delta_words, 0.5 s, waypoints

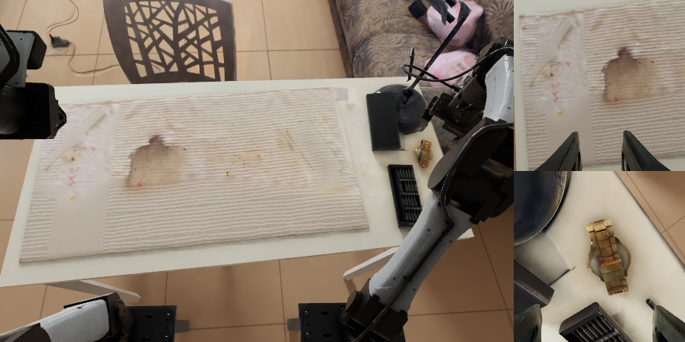R 463 633 409, 3 100 2, 80 -1 -59, 71. L -285 405 274, -2 87 49, 100 1 3, 29. Camera 728, 4 90 43, 100 -5 0

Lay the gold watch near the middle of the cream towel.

R right 8 down 2 near 4 tipnear 2 cw 5 tipleft 3 open 1 L near 1 tipaway 0 open 1
